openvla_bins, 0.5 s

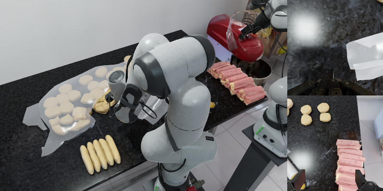R 526 -310 1226, -26 32 91, 87 -33 36, 88. L -63 112 1244, 13 53 84, 74 -62 27, 0. Camera 1057, 0 -70 -72

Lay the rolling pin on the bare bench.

92 155 136 122 117 104 255 128 128 128 128 128 128 1
